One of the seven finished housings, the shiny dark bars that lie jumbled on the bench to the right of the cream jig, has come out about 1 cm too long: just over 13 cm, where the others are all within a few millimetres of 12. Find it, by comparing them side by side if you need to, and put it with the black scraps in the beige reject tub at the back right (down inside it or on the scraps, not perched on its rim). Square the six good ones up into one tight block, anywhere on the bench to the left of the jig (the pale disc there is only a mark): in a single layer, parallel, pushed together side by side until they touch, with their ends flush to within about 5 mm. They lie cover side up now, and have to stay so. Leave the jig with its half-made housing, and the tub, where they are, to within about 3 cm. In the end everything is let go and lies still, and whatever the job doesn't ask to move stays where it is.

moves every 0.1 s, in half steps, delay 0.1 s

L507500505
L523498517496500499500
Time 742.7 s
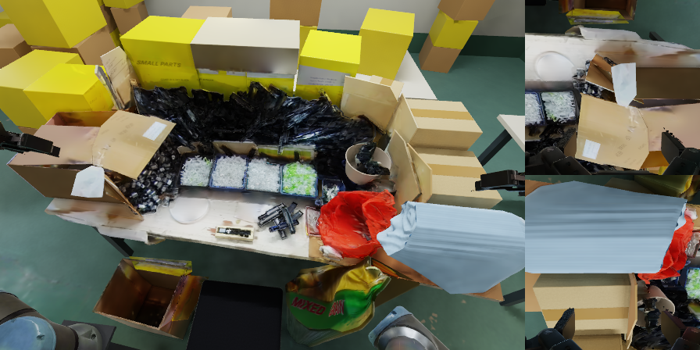C550 R628610334503588548401498511087 L363609361505587548401500510088

L550494536491498495500
L582492556487498492500
L615496571482496491500
L645504582478496491500
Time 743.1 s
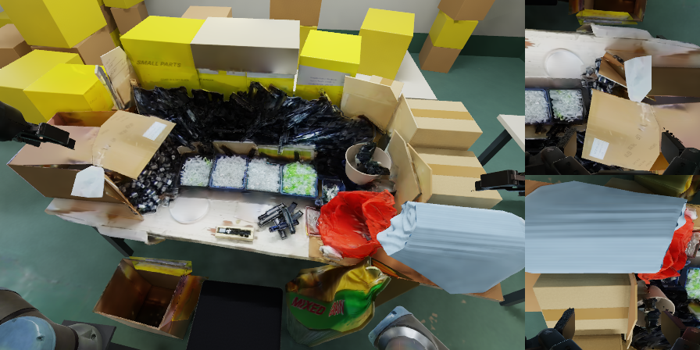C550 R628610334503588548401498511087 L375608369508590542400504509088

L674514590476494492500
L701530589472492492500
L726546585471490495500
L747566574469490499500
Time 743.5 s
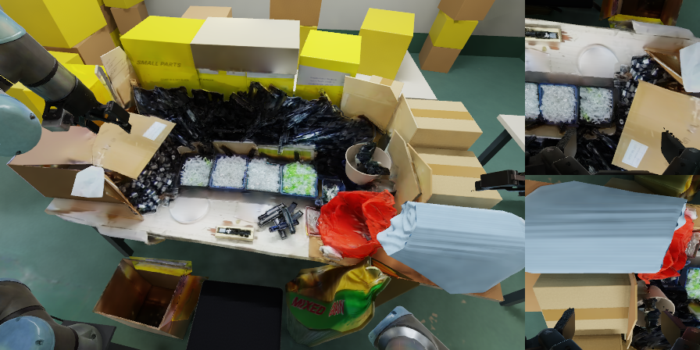C550 R628610334503588548401498511087 L415613387510596525401510502088

L764586557470490501500
L773608535468488505500
L775628513471486507500
L767644488471486511500
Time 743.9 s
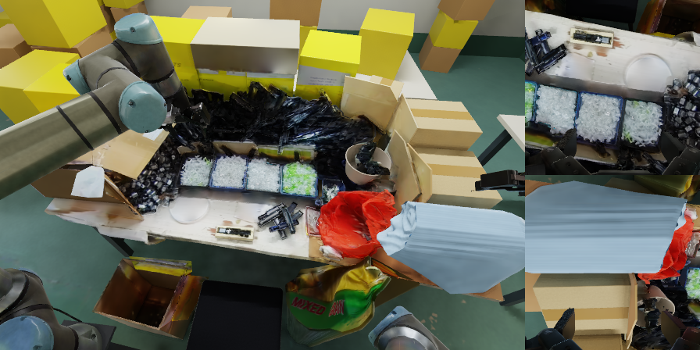C550 R628610334503588548401498511087 L463633393506600508400506493088

L756656465476486512500
L734662446476486514500
L712662432480488515500
L680654425484488517500
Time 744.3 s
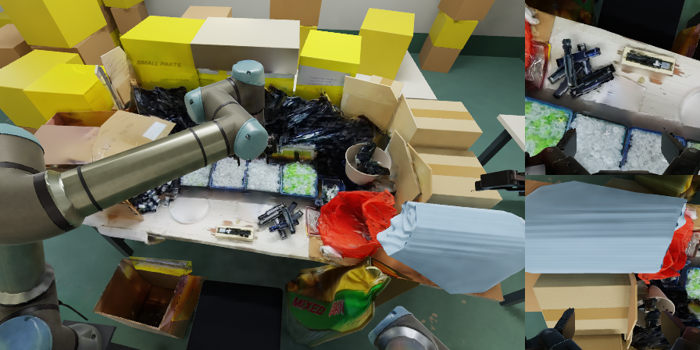C550 R628610334503588548401498511087 L500658385499600495401498485088

L650640423488490516500
L617620431490492514500
L582592444491494509500
L551558463495496505500
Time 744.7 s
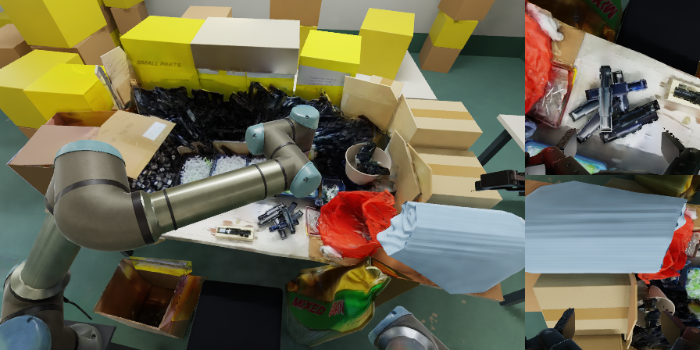C550 R628610334503588548401498511087 L524681372490599488403488480088

L521526482
L507506495
hold
hold
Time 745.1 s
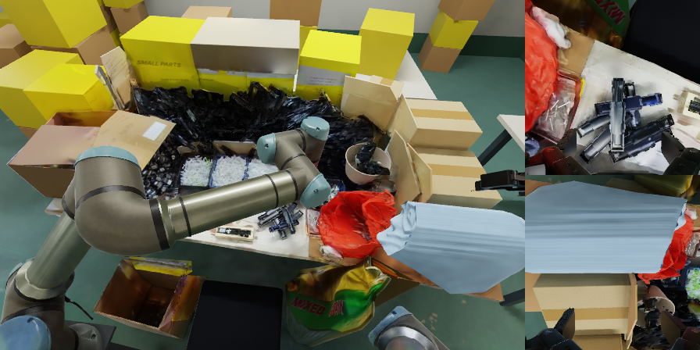C550 R628610334503588548401498511087 L526683371490599487403487479088

hold
L499532494
L492590485502500500500
L484616478
L488578486
L495522495
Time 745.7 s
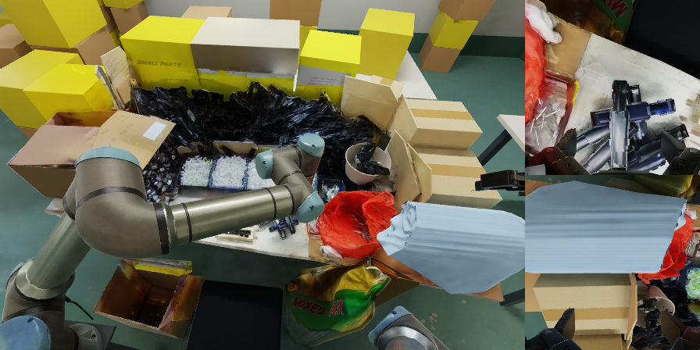C550 R628610334503588548401498511087 L524698368490599488403488479088

hold
hold
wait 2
L498504500502500500460
L498508500502500498460
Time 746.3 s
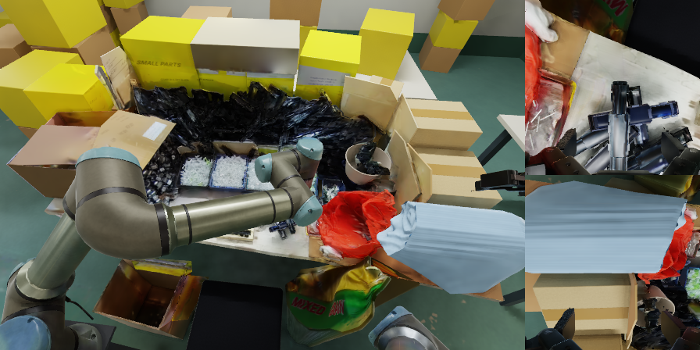C550 R628610334503588548401498511087 L524699368490599489403488479079

L498510500502500498460
L500508500500500500471
L500508500500500500486
L500510500
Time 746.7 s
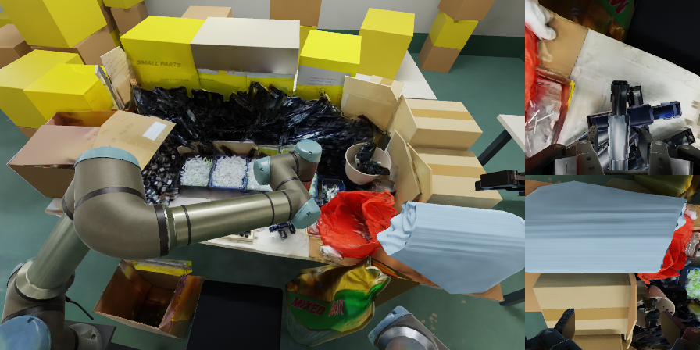C550 R628610334503588548401498511087 L524701368490599489403488479042

L498516498
L498516498
L498518498
L500518498
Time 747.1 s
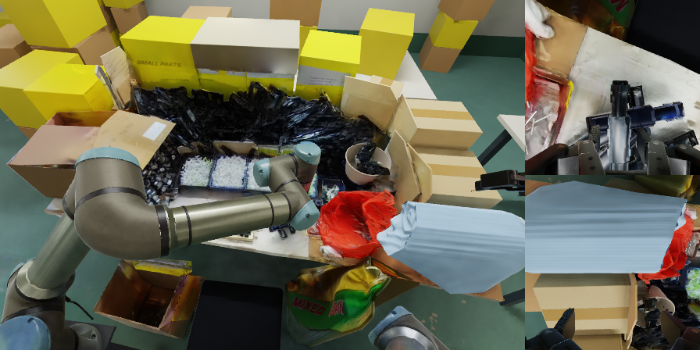C550 R628610334503588548401498511087 L524702368491599489403489479042

L498514498500500500460
L498508498500500500460
L500502500500500500460
L500500500500500500475
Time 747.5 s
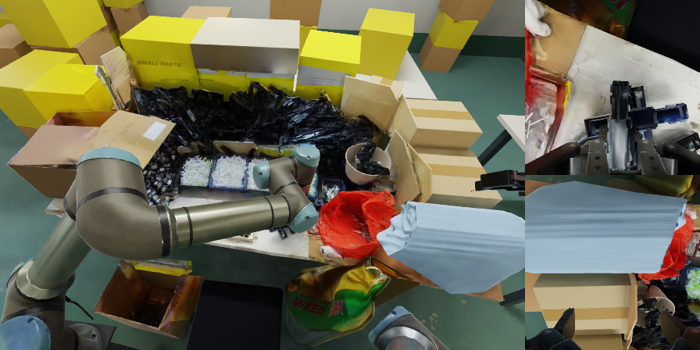C550 R628610334503588548401498511087 L523704368491599489403489479018

L500500500500500500482
L500500500500500500482
L500500500500500500482
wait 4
L500488500
L500476500
L500464500
L501466496
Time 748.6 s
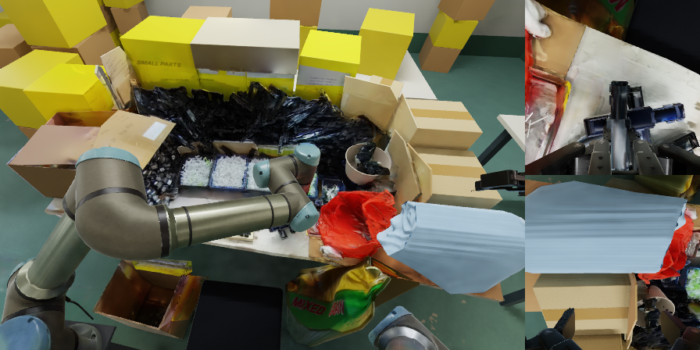C550 R628610334503588548401498511087 L523701367490599489403488479018

L500472490
L500482490
L499490494
hold
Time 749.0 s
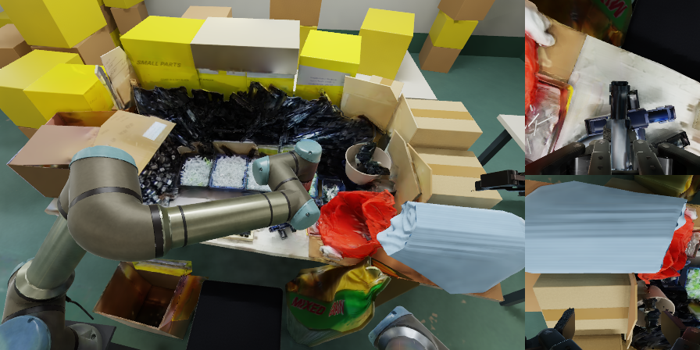C550 R628610334503588548401498511087 L523698366491599489403489479018

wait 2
L491498508500496500490
L459502525502482500490
L415504552506462501490
L366506572508442501490
L327508582510428500490
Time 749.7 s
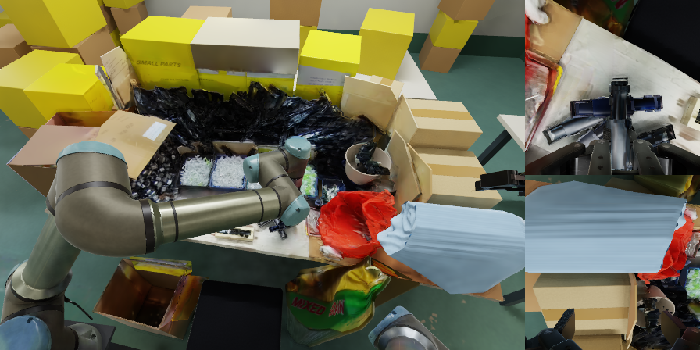C550 R628610334503588548401498511087 L511699373492599490409489461018

L292512580512418498490
L272514567512412498490
L263516548512410498490
L265518527510412498490
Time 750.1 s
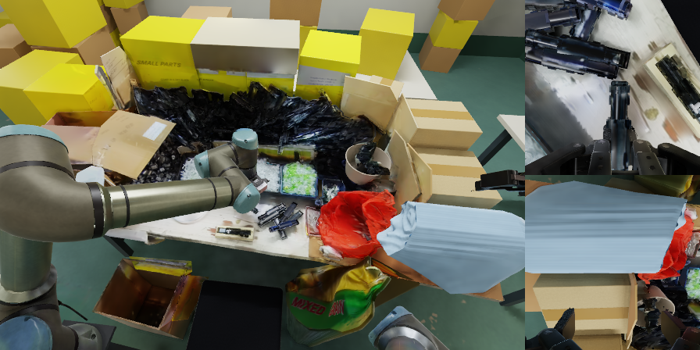C550 R628610334503588548401498511087 L472701385497600494441494419018

L281520509510418498490
L311518494508430499490
L354516487508446499490
L407510489504466499490
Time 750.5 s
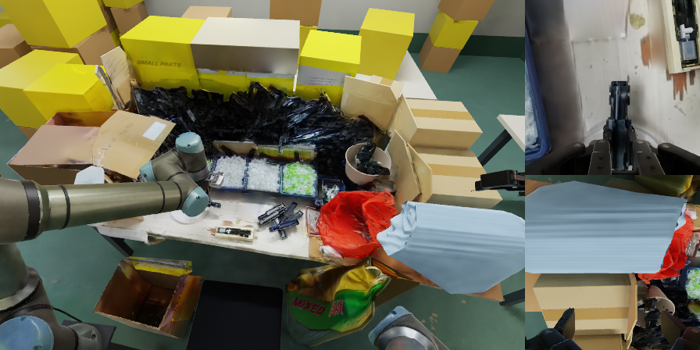C550 R628610334503588548401498511087 L435705385500600499485499401018

L459504494502484500490
L490500502
hold
hold
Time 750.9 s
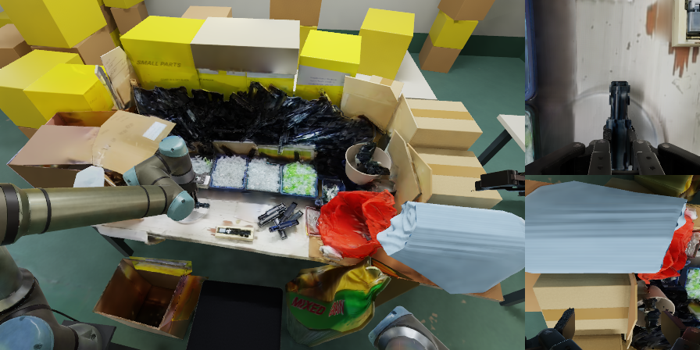C550 R628610334503588548401498511087 L432706385500600500490500401018

hold
L499510508
L501520516
L502526522
L503526520500500502490
L502518514
L501516508
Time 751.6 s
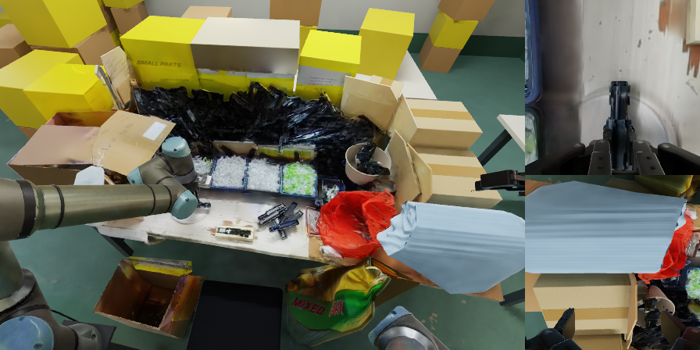C550 R628610334503588548401498511087 L432710388499600500490500401018

L501514504
L500516502
L498512500
L498508498
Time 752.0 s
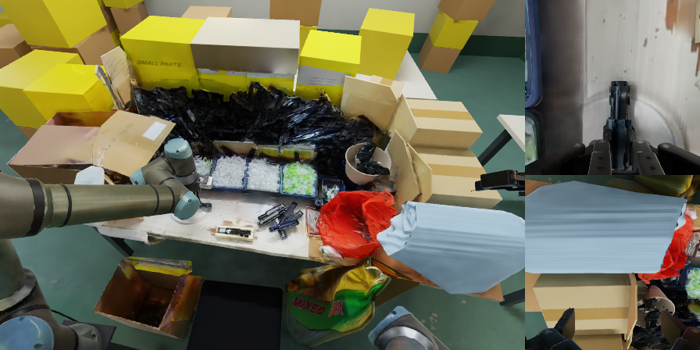C550 R628610334503588548401498511087 L432711388499600500490500401018

L498506498
L498506500500500500514
L498504500500500500506
L498502500500500500506
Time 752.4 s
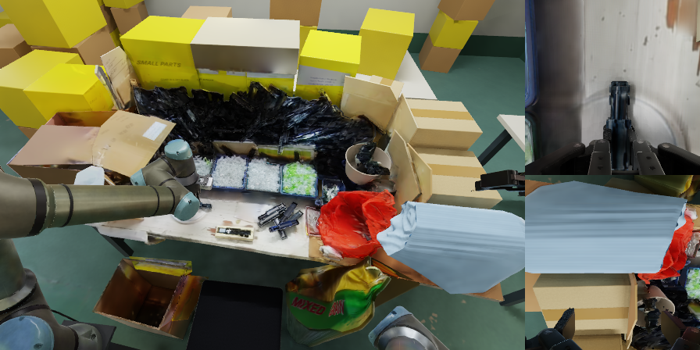C550 R628610334503588548401498511087 L432712388499600500490500401025

hold
hold
hold
hold
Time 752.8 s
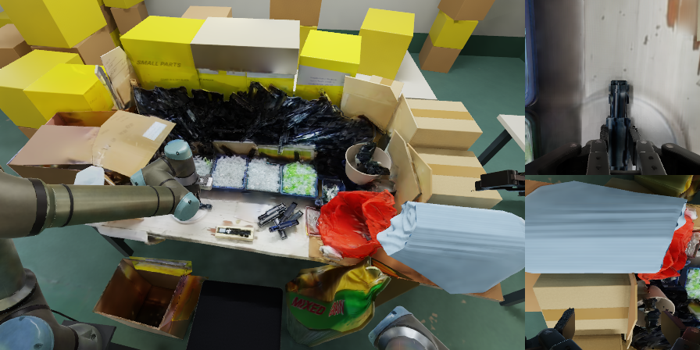C550 R628610334503588548401498511087 L432712388499600500490500401023

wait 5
L500488500
L500476500
L502464500
L503462504
L507464503502500500518
L510464500502500500518
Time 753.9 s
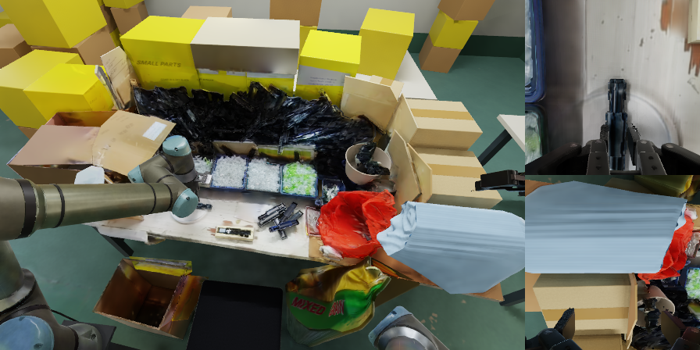C550 R628610334503588548401498511087 L432707388499600500490500401025

L510476500500500500517
L508486501500500500505
L504496501
hold
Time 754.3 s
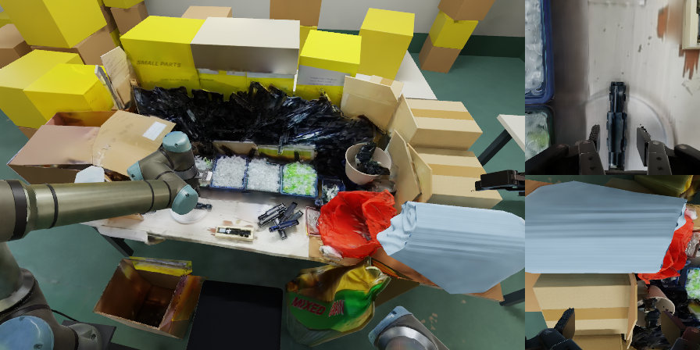C550 R628610334503588548401498511087 L433704388498600500490500400042

hold
L510498500
L537496502500494500500
L576492504498488500500
L616492502496482503500
L647492495496478503500
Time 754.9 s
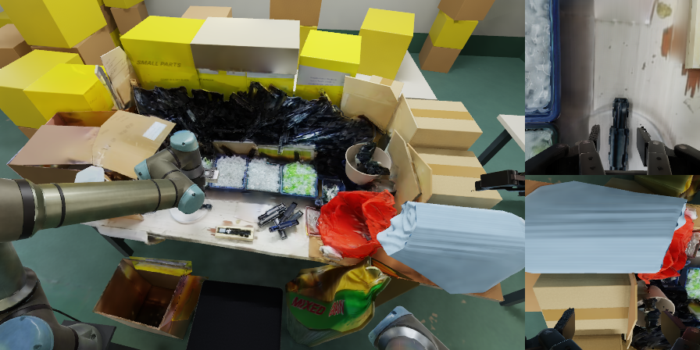C550 R628610334503588548401498511087 L447703389498600499498499400042

L671492483497474505500
L688492470497470507500
L696492457497468507500
L695494442497468509500
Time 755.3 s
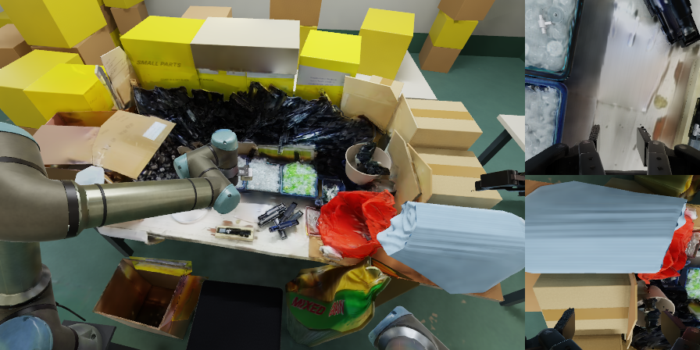C550 R628610334503588548401498511087 L476701384495600497514497401042

L687496429497470509500
L673498420499472508500
L651500419501474506500
L623500424501478506500
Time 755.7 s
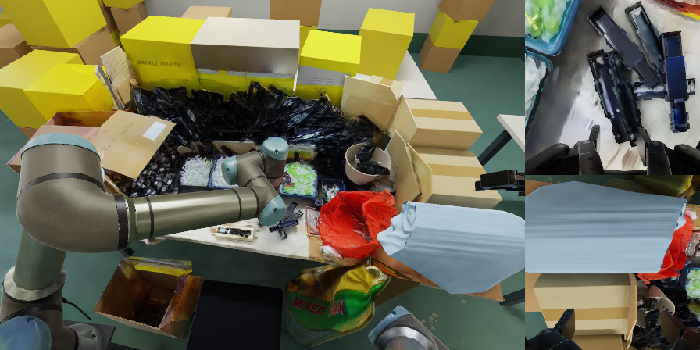C550 R628610334503588548401498511087 L510700369491599495533498406042

L593500438501482506500
L558502458501490504500
L525502482
L505502495
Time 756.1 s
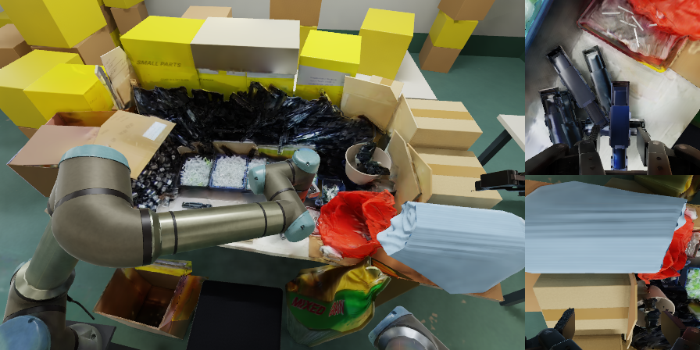C550 R628610334503588548401498511087 L520701363489599495539500408042

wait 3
L498510500
L496518503
L496518503
L496516501
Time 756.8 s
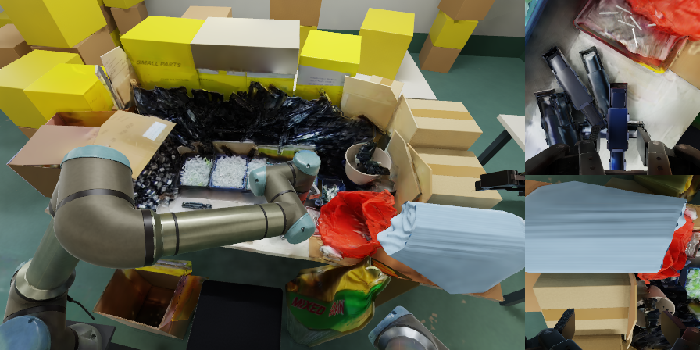C550 R628610334503588548401498511087 L520703363489599495539500408042

L496516501
L496514501
L496514501
L496514501
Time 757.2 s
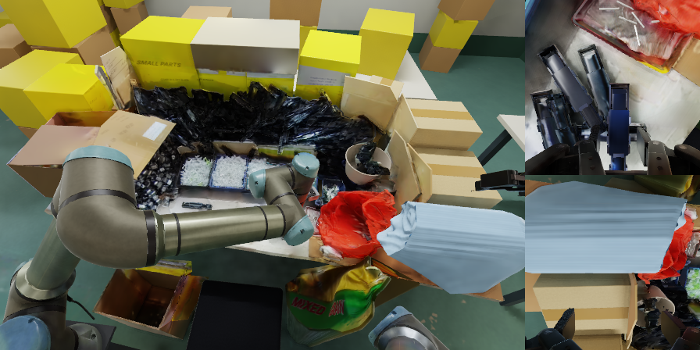C550 R628610334503588548401498511087 L519704363489599495539500408042

L496512501500500500460
L498506500500500500460
L498502500500500500460
L500500502500500500475
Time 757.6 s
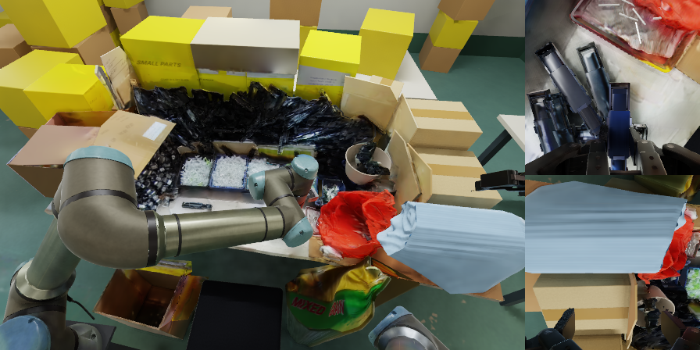C550 R628610334503588548401498511087 L519706363489599495539500408018

L498500502500500500483
L498500502500500500483
L500500500500498500483
hold
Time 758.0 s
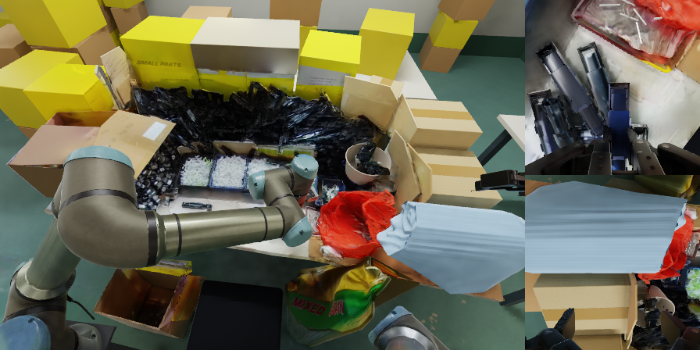C550 R628610334503588548401498511087 L519706363489599495539500408018

hold
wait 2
L500488500
L500476500
L500464500
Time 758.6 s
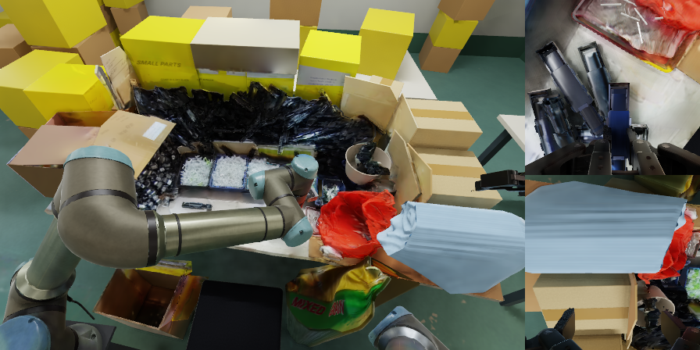C550 R628610334503588548401498511087 L519705363488599495540500408018

L502472502
L502478502
L502480502
L502482500
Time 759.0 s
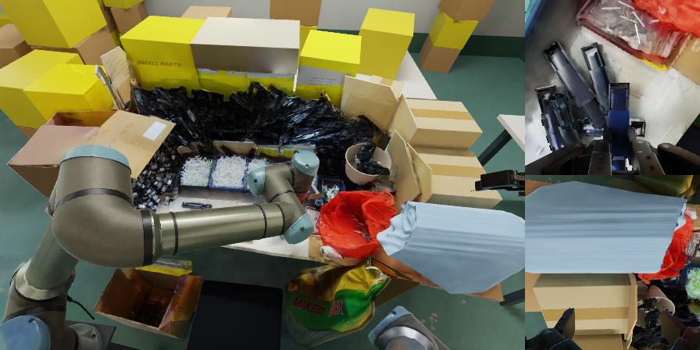C550 R628610334503588548401498511087 L519701363488599495540500408018

L502488500
L502494500
L502494500
L502494500
L502496500
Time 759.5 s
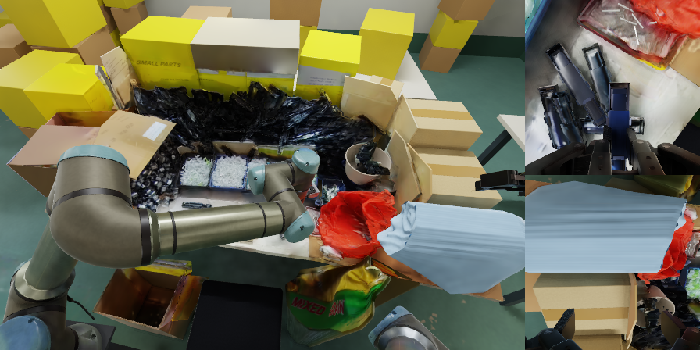C550 R628610334503588548401498511087 L519700363489599495540500408018

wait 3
L493498505500502500490
L471500519500506498490
L435502539499512496490
L397506555497518494490
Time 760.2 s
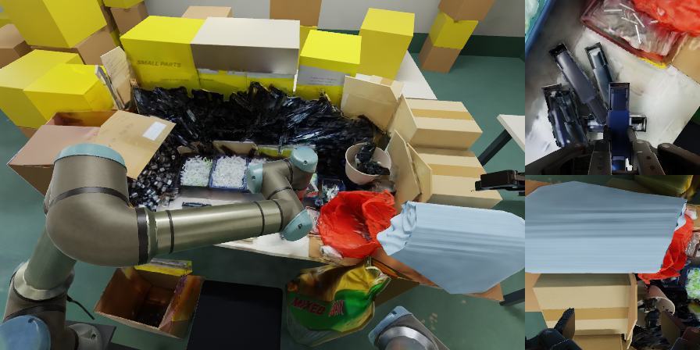C550 R628610334503588548401498511087 L512700367490599495535499406018

L366504564499524494490
L340506564499526492490
L319510561501530492490
L306512551501530492490
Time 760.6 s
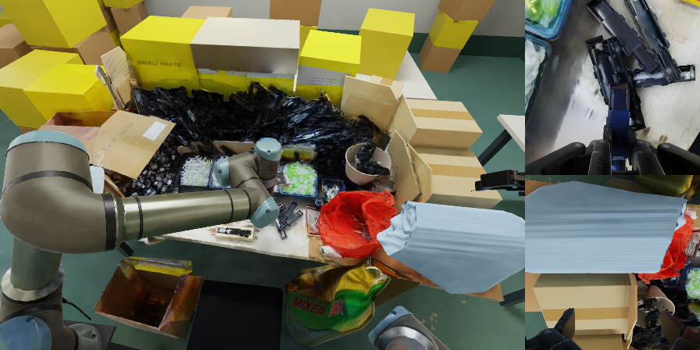C550 R628610334503588548401498511087 L488701377494600495522497402018

L301514538503532493490
L301516522503530493490
L313518508503530493490
L331516497503526495490
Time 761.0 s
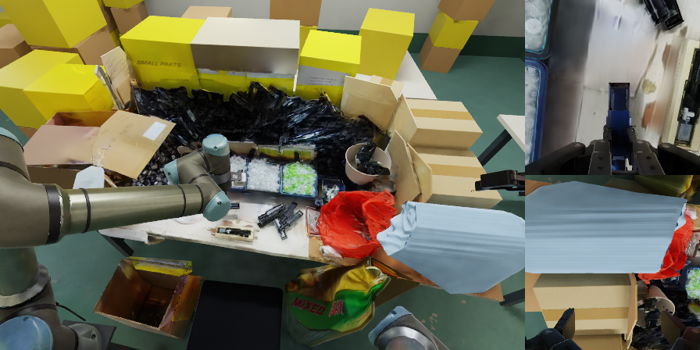C550 R628610334503588548401498511087 L450703382499600498500498400018

L359514490503522495490
L391512487504516497490
L430510491502510500490
L468506493
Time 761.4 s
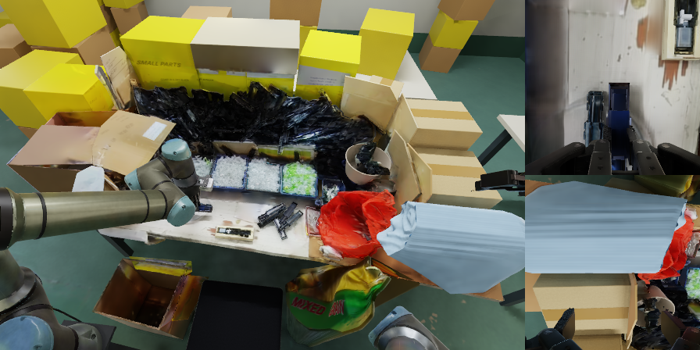C550 R628610334503588548401498511087 L432705380500600500490500400018

L490502500
L496502499
L496502499
L496502499
L496502501
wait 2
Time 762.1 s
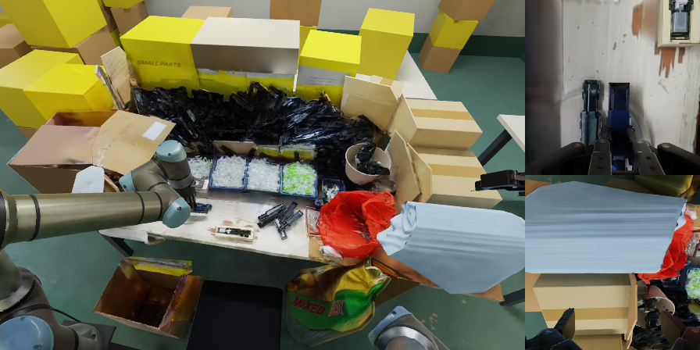C550 R628610334503588548401498511087 L431705380500600500490500400018

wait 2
L500514500
L500524500
L502532500
L500520500
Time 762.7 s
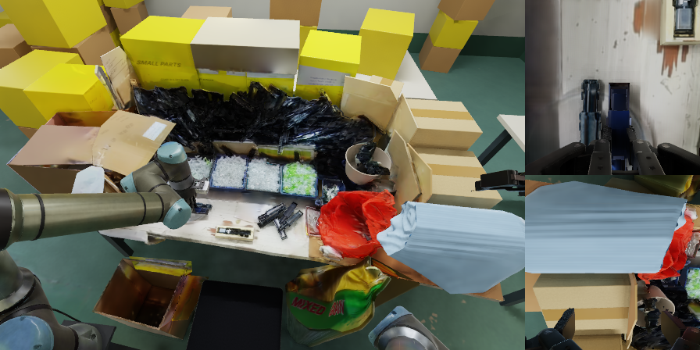C550 R628610334503588548401498511087 L431709380500600500490500400018

L500516500
L500514500
L500514498
L500512498
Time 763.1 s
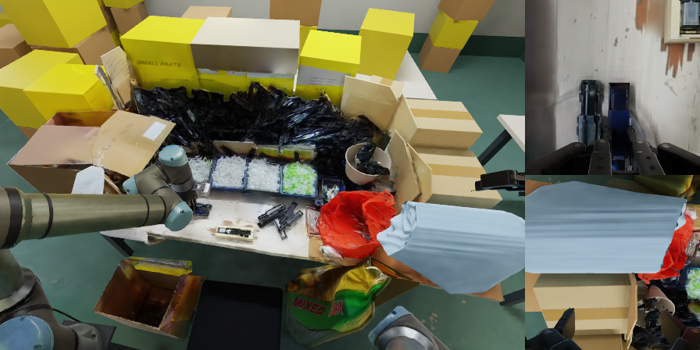C550 R628610334503588548401498511087 L431711380500600500490500400018

L500506498
L500504500
L500502500500500500514
L500502500500500500506
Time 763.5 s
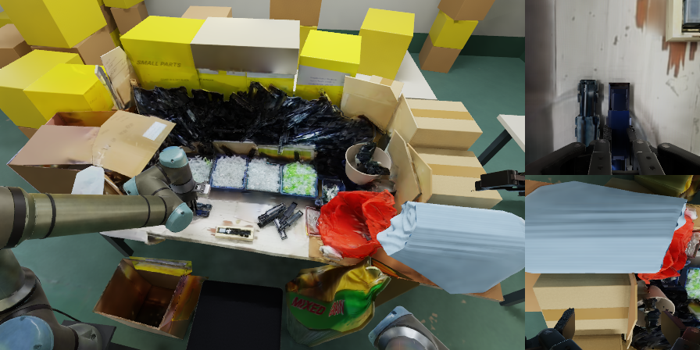C550 R628610334503588548401498511087 L431712380500600500490500400018

L500502500500500500506
hold
hold
hold
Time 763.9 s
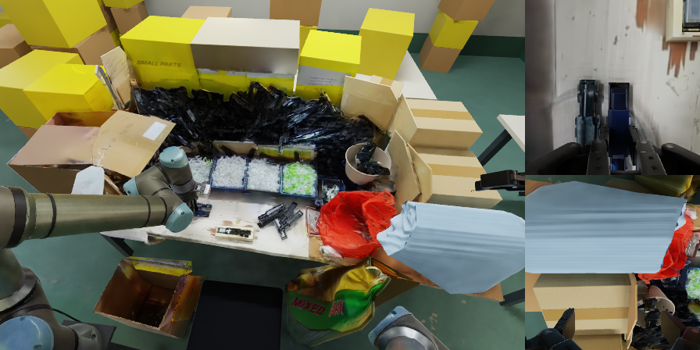C550 R628610334503588548401498511087 L431712380500600500490500400023

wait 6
L500488500
L500476500
L500464500
L502462502
L506464501500500498518
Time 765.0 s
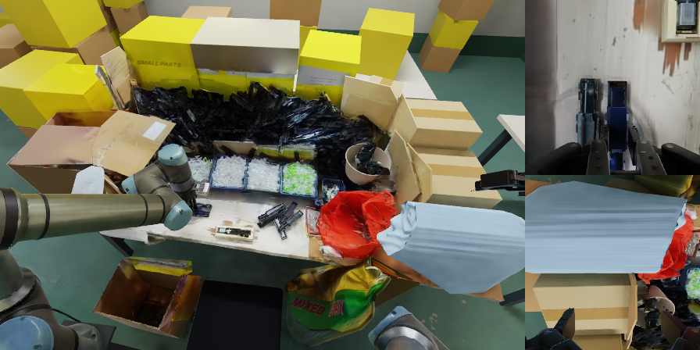C550 R628610334503588548401498511087 L431707380499600500490500400024

L511466502500500498518
L510476500500500498517
L506486501502500500505
L504494499
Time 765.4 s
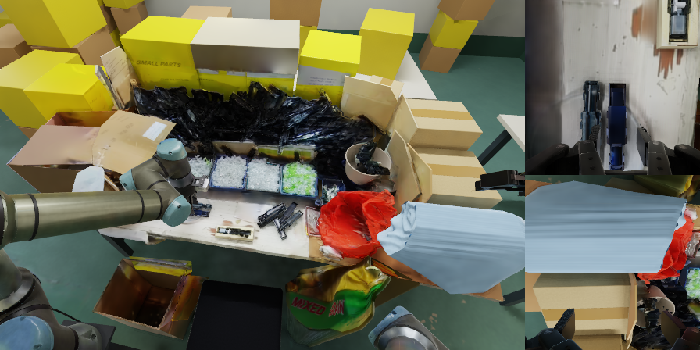C550 R628610334503588548401498511087 L432704380500600500490500400042

L502496502
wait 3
L506498501
L523496502498494500500
L547496505498488500500
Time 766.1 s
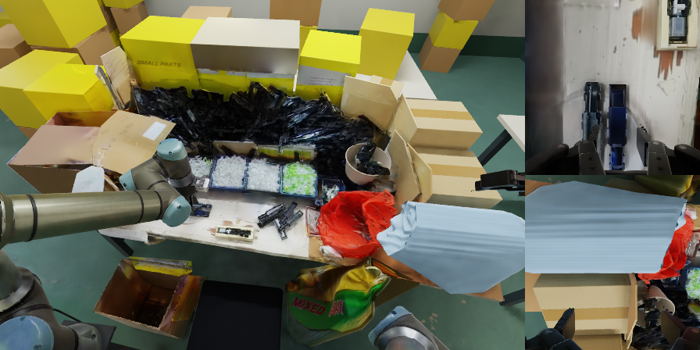C550 R628610334503588548401498511087 L434703380500600500492500400042

L572498507496480501500
L594498505496474503500
L614498502496468503500
L629498496497464505500
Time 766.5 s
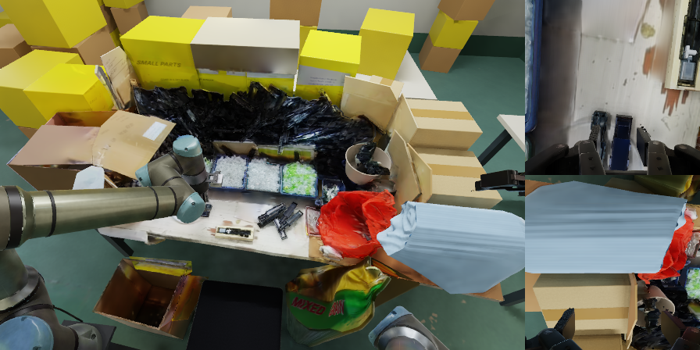C550 R628610334503588548401498511087 L451702381499600498509498400042

L638500488497462505500
L647500481497460507500
L651504472497458507500
L652506465497458507500
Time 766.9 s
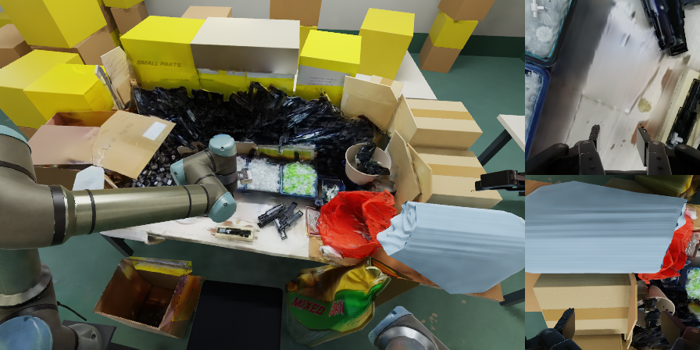C550 R628610334503588548401498511087 L474701378496600496530498405042

L647506458497458507500
L640506451499460508500
L629508445499462508500
L615510445501466508500
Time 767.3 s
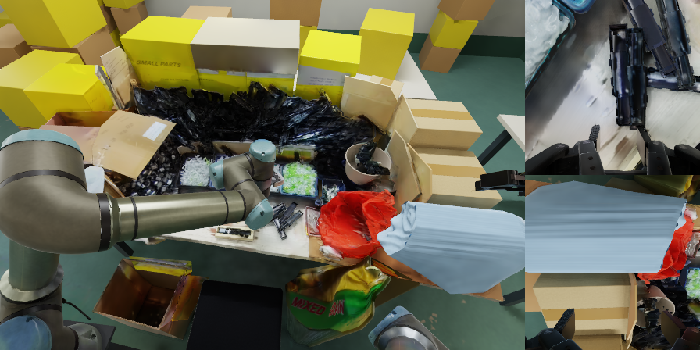C550 R628610334503588548401498511087 L502702369493600494556499417042

L597510450501470506500
L580510455501476506500
L557510465501482504500
L537508476501488504500
